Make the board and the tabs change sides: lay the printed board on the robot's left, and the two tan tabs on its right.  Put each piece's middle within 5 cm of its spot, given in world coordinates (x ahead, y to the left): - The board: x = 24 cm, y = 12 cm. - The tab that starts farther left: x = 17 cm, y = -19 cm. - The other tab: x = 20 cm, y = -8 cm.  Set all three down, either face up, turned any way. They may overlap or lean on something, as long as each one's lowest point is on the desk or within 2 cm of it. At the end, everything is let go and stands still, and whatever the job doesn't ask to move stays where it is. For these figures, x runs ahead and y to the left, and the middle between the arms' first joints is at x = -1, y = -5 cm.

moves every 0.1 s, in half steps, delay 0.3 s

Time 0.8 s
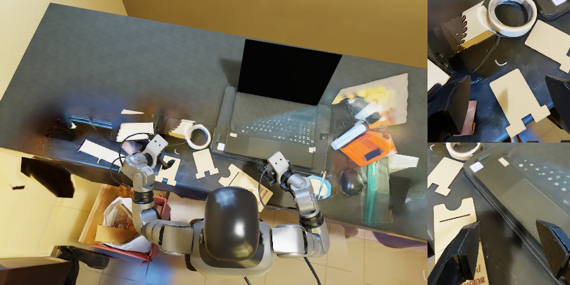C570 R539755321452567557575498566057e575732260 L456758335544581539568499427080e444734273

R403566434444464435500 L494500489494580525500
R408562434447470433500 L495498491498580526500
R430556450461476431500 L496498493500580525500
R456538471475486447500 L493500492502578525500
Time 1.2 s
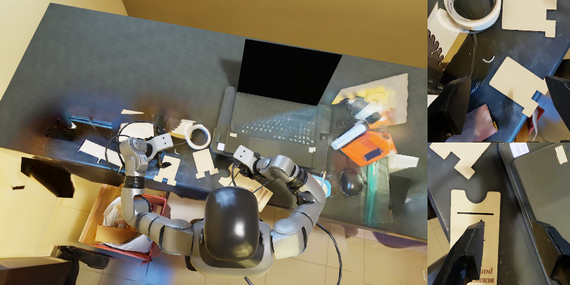C570 R519762316472594521549495587051e564720292 L457758333542590507520499402080e438722281

R475524488485492463500 L491498492507578525500
R499512504493502481500 L492504490510578524500
R499500511501502491500 L491504492515578525500
R503494514 L489510493519578525500
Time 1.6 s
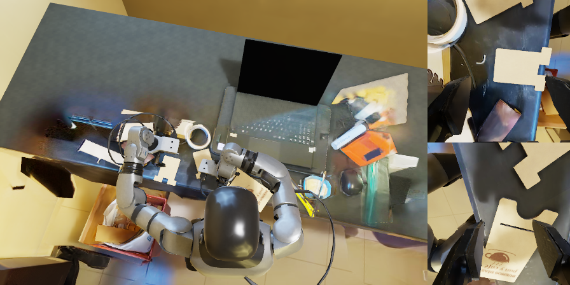C570 R507769307502600498535501594051e541713304 L457758332526596491472499404080e438714287

R499492511e501472508 L492510494525578523500
R496492508e501470508 L496514493531578521500e485476486
R494492506 L495514491532578521500e478472480
R492494503 L494516489533578516500
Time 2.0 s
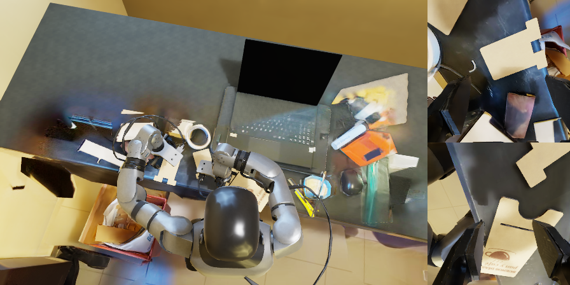C570 R508770308506600498535499594051e537711304 L456761329508599490435498424080e438711289

R492490509 L503520490534580512500
R493488511 L498518494537578508500
R493488511 L500512500540578505500
R494488513 L499508503540572501500
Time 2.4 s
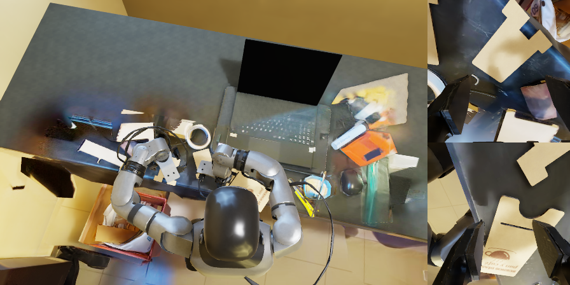C570 R508771307507600498535499594051e537709305 L455767324496600508405499467080e434708284

R493488511e499478504 L498504507540568499500
R493488511e500478506 L500498513531550498500
R493490511 L500492519525534498500
R494492508 L500488523518516498500
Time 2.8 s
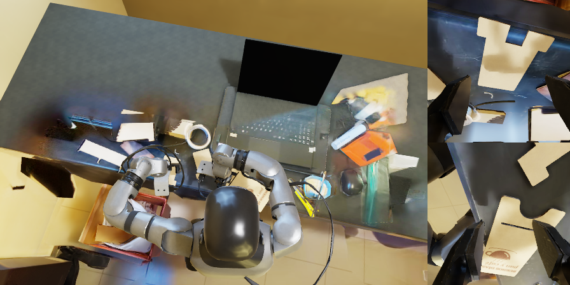C570 R508771308507600498535499594051e537708305 L456772319504596526401501511080e431707277

R493490511 L494488519513506500500
R494488515 L494486519509500501500
R494488515 L491486518506498500500
R494488513 L493488517506496500500
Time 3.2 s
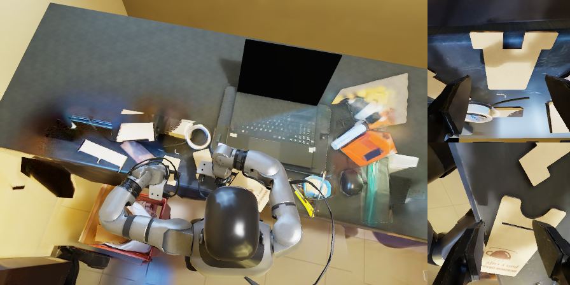C570 R508771307507600497535500594051e537707305 L457772320510594533404501527080e430706274

R494488513 L491488518506496500500
R494488513 L491488516507496502500
R494488513 L491488516507496502500
R494488513 L491488518507496502500
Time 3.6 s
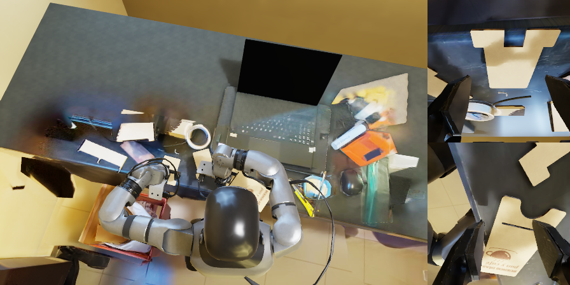C570 R508771307507600498535500594051e537707305 L457772320511594533404501528080e430706274

R494488513 L491486518507496502500
R494488515 L491486518507496502500
R494488513 L493488517506498500500
R494488513 L493488517506498500500
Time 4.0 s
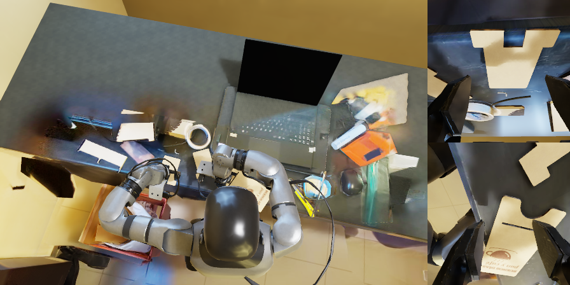C570 R508771307507600498535500594051e537707305 L457772320510594533404501527080e430706274

R494488513 L493488517506498500500
R494488513 L491488516507496502500
R494488513 L491488516507496502500
R494488513 L491486516507496502500
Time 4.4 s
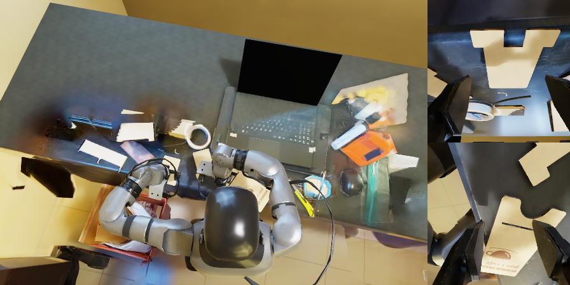C570 R508771307507600498535500594051e537707305 L457772320511594533404501528080e430706274

R494488515 L491486518507496502500
R494488513 L491486518507496502500
R494488515 L493488517504496501500
R494488515 L495488516506498500500
R494488513 L494488515
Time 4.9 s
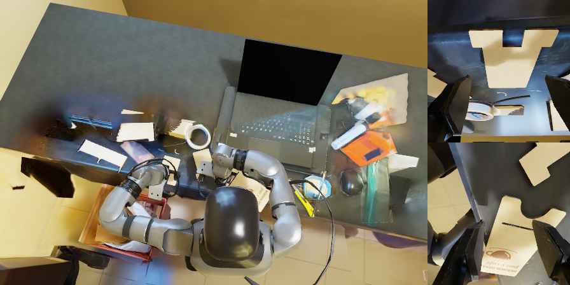C570 R508771307507600498535500594051e537707305 L456772320510594534404500527080e430706274

R494488515 L492488513504496501500
R494488515 L493488515506496500500
R494488513 L493488515506496500500
R493492515505502502500 L493488515506496500500
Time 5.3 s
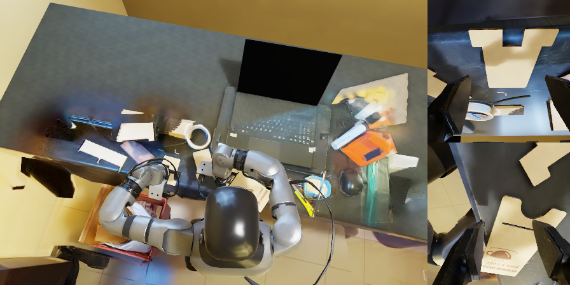C570 R508771307507600497535500594051e537707305 L456772320510594534404500528080e430706274

R489494518506502504500 L493488517506496500500
R486498522508502504500 L493488517506498500500
R486502520506502504500 L493488517506498500500
R487502517505502502500 L493488515505496502500
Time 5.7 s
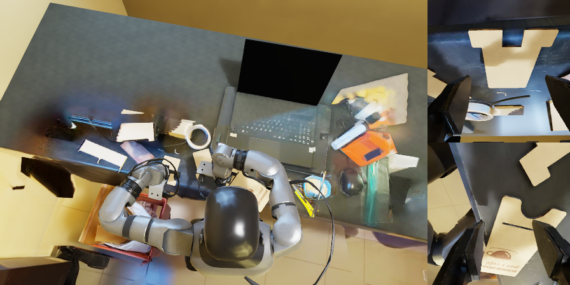C570 R508771307506600497535500594051e536707305 L456772320510594534404500527080e430706274

R491504518505502502500 L491488516505496502500
R493506515 L493488515504496501500
R494504515 L494488515
R496504514 L494488515506496498500
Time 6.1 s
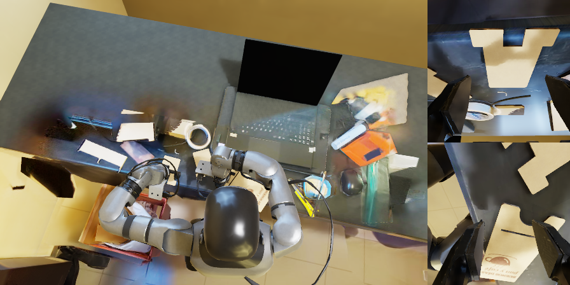C570 R506773308505600498534500594051e536708305 L456772320509594534404500527080e430706274

R496506514 L496488514506498500500
R496506514 L496490514506498500500
R494506513 L495488516506496500500
R494508513 L493488515506496500500
